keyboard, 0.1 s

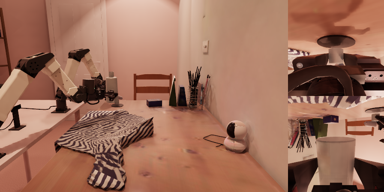R -188 239 1122, 59 11 80, -81 0 59, 70. L -211 358 1427, 75 54 -39, 45 1 89, 35. Camera 394, 0 22 98, 100 1 0

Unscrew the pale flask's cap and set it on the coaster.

R> x41 L> f3 x35
